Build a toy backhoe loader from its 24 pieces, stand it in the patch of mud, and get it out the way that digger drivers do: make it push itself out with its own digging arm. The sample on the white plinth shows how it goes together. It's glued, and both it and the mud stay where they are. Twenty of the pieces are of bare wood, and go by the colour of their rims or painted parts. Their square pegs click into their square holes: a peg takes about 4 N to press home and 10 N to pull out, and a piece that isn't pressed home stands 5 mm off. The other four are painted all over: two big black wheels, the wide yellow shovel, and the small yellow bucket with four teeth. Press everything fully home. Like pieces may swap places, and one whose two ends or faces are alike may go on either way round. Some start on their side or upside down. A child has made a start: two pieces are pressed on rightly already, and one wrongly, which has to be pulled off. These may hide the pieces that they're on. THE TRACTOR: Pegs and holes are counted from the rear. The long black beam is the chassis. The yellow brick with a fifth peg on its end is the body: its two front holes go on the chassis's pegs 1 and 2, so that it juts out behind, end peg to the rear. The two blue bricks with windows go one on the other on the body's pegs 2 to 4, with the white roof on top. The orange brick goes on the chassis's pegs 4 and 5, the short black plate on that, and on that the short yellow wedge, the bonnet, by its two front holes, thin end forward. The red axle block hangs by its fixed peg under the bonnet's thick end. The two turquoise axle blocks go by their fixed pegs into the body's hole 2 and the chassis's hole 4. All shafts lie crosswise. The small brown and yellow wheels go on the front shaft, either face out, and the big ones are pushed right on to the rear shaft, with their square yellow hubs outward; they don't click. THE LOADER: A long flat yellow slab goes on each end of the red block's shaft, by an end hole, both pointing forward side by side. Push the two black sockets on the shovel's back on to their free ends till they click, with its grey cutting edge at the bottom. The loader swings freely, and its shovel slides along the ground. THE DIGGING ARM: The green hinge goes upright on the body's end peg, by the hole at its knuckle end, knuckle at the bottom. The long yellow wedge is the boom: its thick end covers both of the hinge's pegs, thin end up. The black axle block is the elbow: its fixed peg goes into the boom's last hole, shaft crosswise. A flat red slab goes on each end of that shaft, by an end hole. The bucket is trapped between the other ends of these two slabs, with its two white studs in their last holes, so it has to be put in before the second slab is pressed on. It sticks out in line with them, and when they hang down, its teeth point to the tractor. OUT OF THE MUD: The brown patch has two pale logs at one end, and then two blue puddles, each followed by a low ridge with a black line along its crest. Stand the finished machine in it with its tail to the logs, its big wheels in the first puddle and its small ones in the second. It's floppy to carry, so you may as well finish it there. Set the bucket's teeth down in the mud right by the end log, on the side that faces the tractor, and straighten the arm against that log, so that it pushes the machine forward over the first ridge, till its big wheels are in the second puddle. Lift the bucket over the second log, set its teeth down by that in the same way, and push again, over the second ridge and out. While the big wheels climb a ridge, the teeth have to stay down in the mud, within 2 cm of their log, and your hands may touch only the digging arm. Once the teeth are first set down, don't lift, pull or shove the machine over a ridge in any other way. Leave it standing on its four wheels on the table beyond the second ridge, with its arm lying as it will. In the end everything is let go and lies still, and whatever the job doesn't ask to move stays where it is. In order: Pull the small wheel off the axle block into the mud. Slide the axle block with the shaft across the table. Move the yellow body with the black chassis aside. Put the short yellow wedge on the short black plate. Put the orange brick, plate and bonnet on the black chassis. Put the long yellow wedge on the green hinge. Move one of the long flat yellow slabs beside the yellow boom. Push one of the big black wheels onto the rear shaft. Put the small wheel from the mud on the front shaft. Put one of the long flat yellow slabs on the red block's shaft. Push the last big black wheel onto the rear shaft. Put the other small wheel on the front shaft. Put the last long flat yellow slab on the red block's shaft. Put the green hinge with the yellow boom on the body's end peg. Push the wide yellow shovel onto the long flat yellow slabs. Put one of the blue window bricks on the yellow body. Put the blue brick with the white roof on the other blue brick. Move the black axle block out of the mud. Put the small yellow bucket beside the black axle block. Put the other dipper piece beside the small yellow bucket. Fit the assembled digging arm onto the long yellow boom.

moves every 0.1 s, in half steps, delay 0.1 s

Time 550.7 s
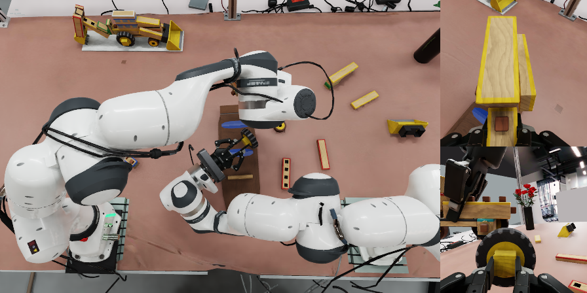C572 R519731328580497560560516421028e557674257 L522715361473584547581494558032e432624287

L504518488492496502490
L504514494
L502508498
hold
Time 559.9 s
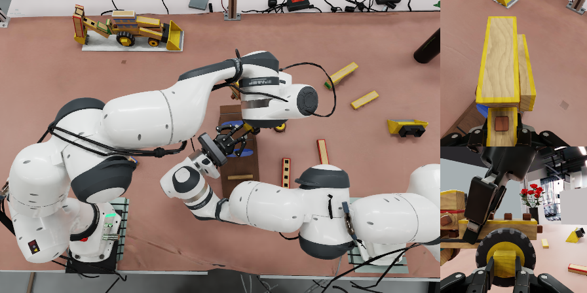C572 R520723339579499561561512422028e558664260 L522717359471585544580497560032e433626288

R504500502
R504500502
R504500502
R504500502
R506500502
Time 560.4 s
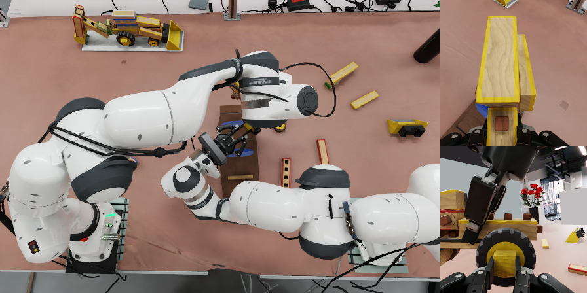C572 R520723339579499561561512422028e558664260 L522717359471585544580497560032e434626288

R506500502
R506498504
R504498504
R506498504
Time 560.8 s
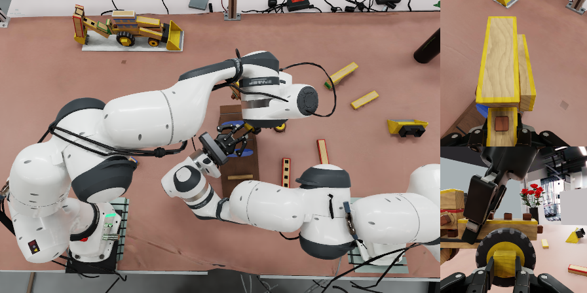C572 R521723340579499561561511421028e558663260 L522717359471585544580496560032e434626288

R506500504
R506500504
R506500504
R506500504
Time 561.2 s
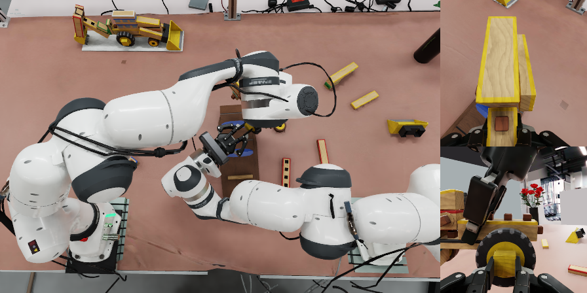C572 R521723340579500561561511421028e558663260 L522717359471585544580496560032e434626288

R506502506
R508502506
R508502506
R508502506
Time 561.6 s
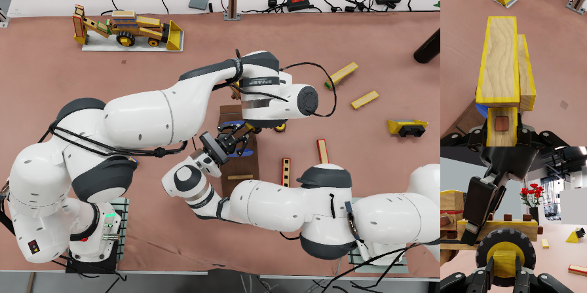C572 R521723340579500561561512422028e558662260 L522717359471585544580496560032e434626288

R508502506
R510502508
R510502508
R510502508
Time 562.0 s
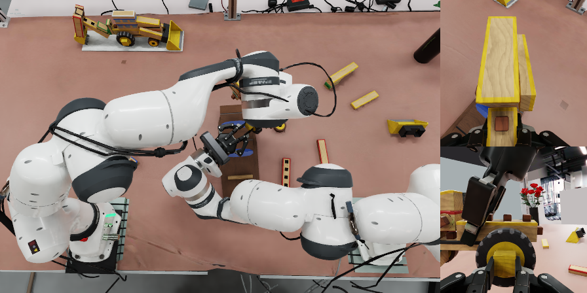C572 R522723340579500561561512422028e558662260 L522717359471585544580496560032e434626288

R508502508
R508502508
R508502508
R508502508
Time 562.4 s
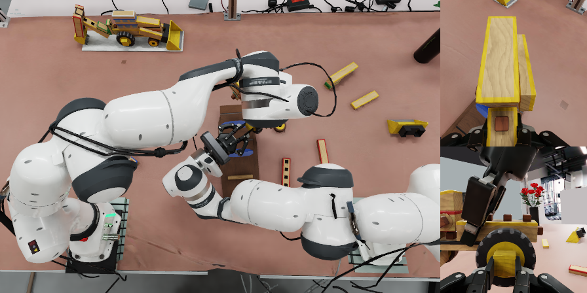C572 R522723340579500561561512422028e558661260 L522717359471585544580496560032e434626288

R508502508
R506502508
R506502508
R506502508
R510502510 L494500498
R512502512 L492502496500502504490
R514502514 L488502494
R516502514502502498490 L486502490498500506490
R518500516 L482504488498500506490
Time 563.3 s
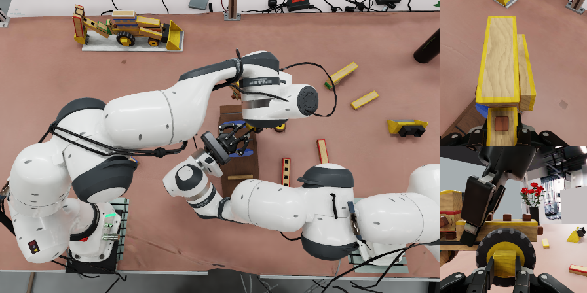C572 R522723340579500562561512422028e559660260 L522717359471585544580496560032e434626288

R518500518 L480504488498500508490
R520500520502504496490 L476506486498500508490
R522498520502504496490 L474506484496500510490
R524498522504506496490 L472506482496500510490
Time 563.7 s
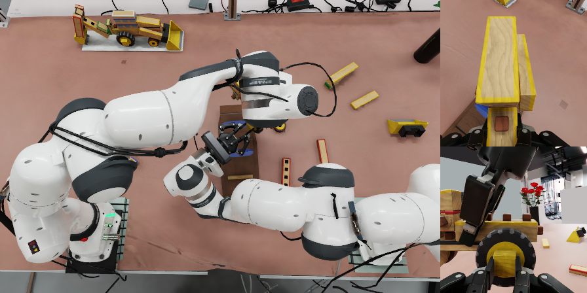C572 R523723341579500561561512422028e559660260 L522717359471585544580496560032e434626288

R522498520502506496490 L470506480496500510490
R520498520502504498490 L470506480496500510490
R520498520502504498490 L470506480496500510490
R520498520502504498490 L470506480496500510490
R520498520502504498490 L470506480496500510490
R516498516 L476504484496500508490
R512498514 L482504488498500506490
R510500512 L482502490498500506490
R506500510502502498490 L488502492500500504490
R504500506 L492500496
R502500506 L494500496500500502490
R500500506502500500490 L496500498
R500500504 L498498500
R500500504
R500500504
R500500504
R500500504
R500500504
R500500504
R500500504
R500500504
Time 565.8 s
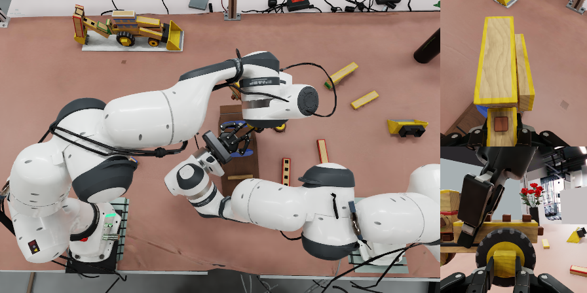C572 R523723341579499561561513422028e559660260 L522717359471585543580497560032e434626288

hold
hold
hold
hold
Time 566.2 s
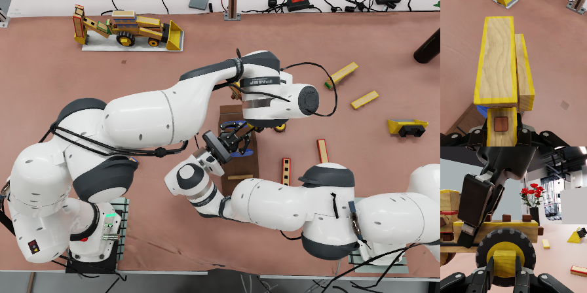C572 R523723341579499561561513422028e559660260 L522717359470585543580497560032e434626288

R498502500500500500514
R496502498500500500512
R496502498500500500512
R496502498500500500506
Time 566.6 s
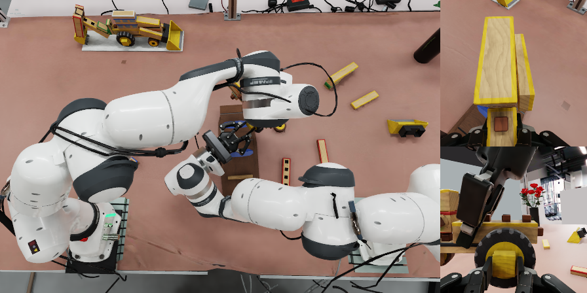C572 R524723341579499561561513422038e559660260 L521717359469585543580498560032e434626288

R486502492 L506502500
R480502486 L506502500
R462502474 L506502500
R446500461 L504502502
R436502453 L504502504
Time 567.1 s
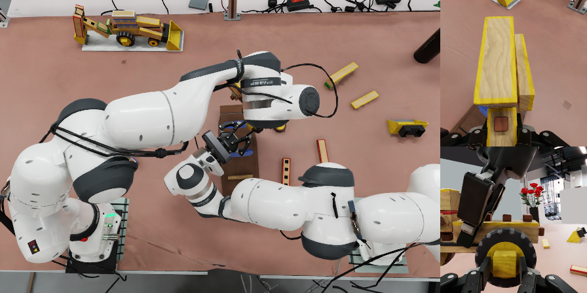C572 R522723341579500561561514422041e558661260 L521717359469585543580499560032e434626288

R432504451 L502502504
R452510464494502500500 L494492514502498496490
R472514478492502506500 L488484522502496496490
R496520492486504514500 L472466538502492496490
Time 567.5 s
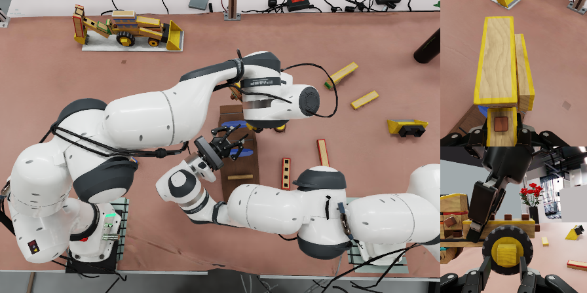C572 R516723336579500562561515422041e557667260 L521717359469585543580498560032e434626288

R514524498480506524500 L458448548500488496490
R524526502476508532533 L449434555500486496490
R534524500476508536533 L441426557498484498490
R538518496476508536532 L441426551498486500490
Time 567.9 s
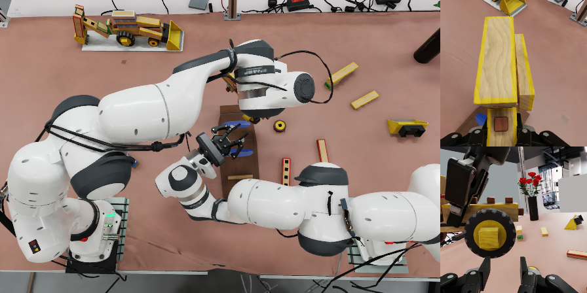C572 R517726339579510560558516420048e558663262 L517712367468584543576496564032e432625289

R540520490476508536520 L442428547496486500490
R540522488476506536507 L444432545496486500490
R540522486476506534500 L446436543496486500490
R540524486476506536500 L446434545498486500490
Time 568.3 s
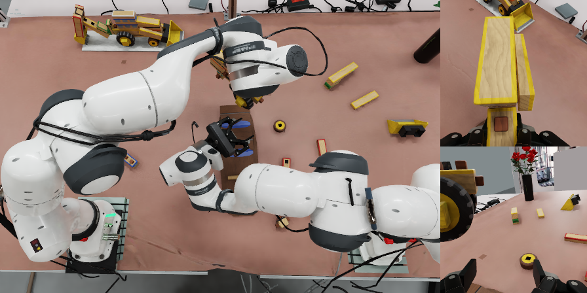C572 R521729342578526557554518418074e562650265 L509704375465584541572496569032e429623291

R540524488476508536500 L446434547498486500490
R538522488476508536500e552408505 L448436545498486500490
R540522490476508538500e558408505 L448434547496486498490
R540522494476508540500 L448434549496486498490
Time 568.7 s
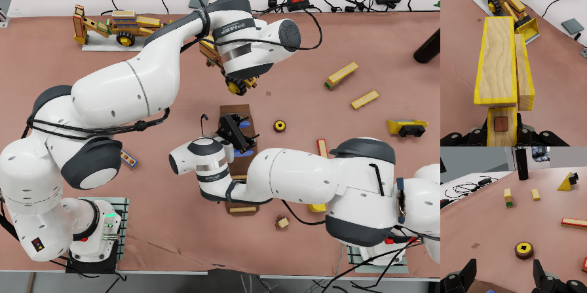C572 R528733344573546551548518414074e569636268 L501694384462584538566495575032e426622294

R534516490480506534500 L456444542496488498490
R538518492476506536500 L460448536496490500490
R538520494474508542500 L464454532496492500490
R542524500472510548500 L472462526498492500490
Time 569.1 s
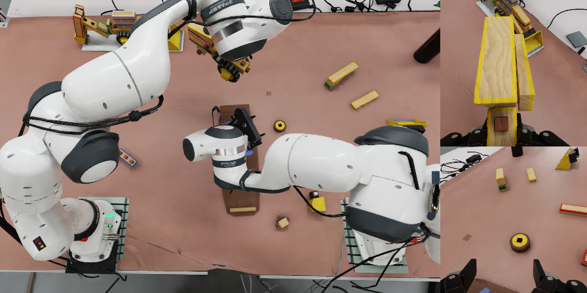C572 R533737346565562544543517412074e576626271 L494686391460585535561495579032e425622296

R546522504470510550500 L480470524498494500490
R548518504470510550500 L486480518
R546516502468508550500e590432517 L492488514
R542516502468506550500 L496494510
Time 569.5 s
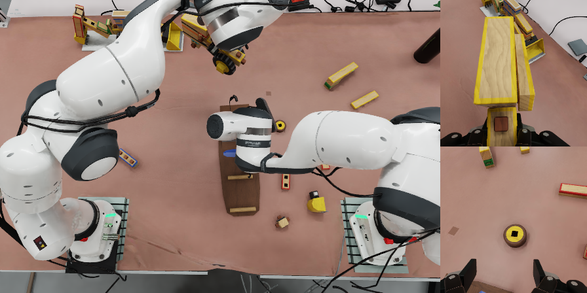C572 R541742350551580532534515407074e587616276 L490681394459584534558495581032e424622297

R540514504470504550500 L498498508
R538514506472504550500 L500500506
R534512508474504548500 L500502506
R522502506480502536500 L500502506
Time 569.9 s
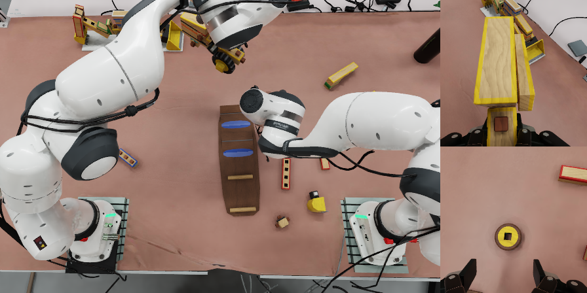C572 R549747352531593518527509404074e598609279 L490681395459585534558495581032e424622297

R514498506482500532500 L500500506
R504496504484500530500 L502500504
R498498504486500528500
R496494506490498522500
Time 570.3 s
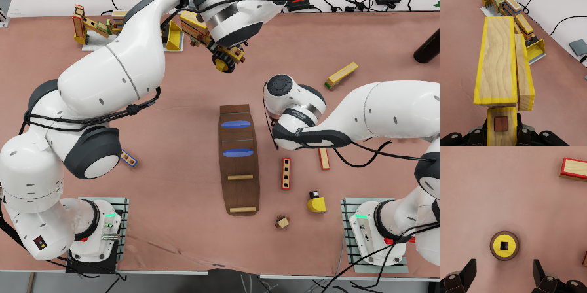C572 R554750353519598509524505403074e604607282 L490681395459585533558496581032e424623298

R494492506492498520500
R492490506492498520500
R492490506492498520500
R492488506494498516500
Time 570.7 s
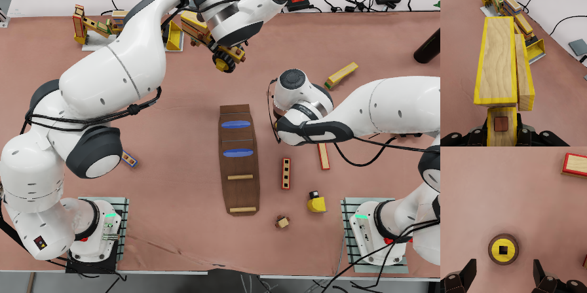C572 R556752354510599504522502402074e606606284 L490681396459585533558496581032e425623298

R492488508494498516500
R490488508494498516500
R488486508496496516500
R488486508496496514500
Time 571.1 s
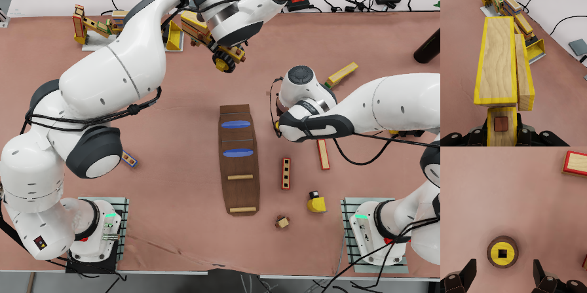C572 R558753354505600501521500402074e607606285 L490681396459585533558496581032e425623298

R486484506498496512500
R484484506500496510500
R482482504500496508500
R482482504500496508500
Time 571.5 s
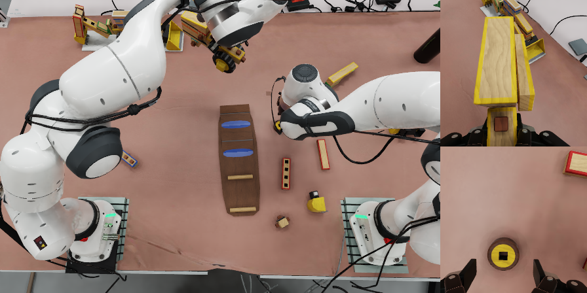C572 R559753355503600500521499402074e608606286 L490681395459585533558496581032e425623298

R482482504500496508500
R482482506500496508500
R486484506500496506500
R490488504
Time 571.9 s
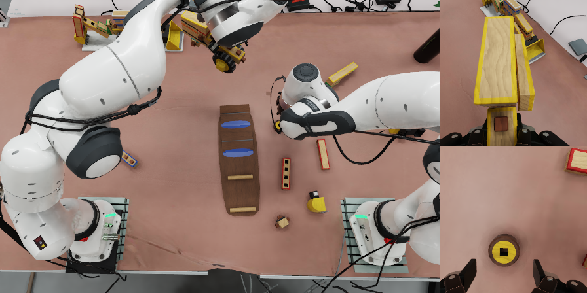C572 R557752355501600500522500402074e608606285 L490681395459585533558496581032e425623298

R494494504
R498500502
hold
R500504500
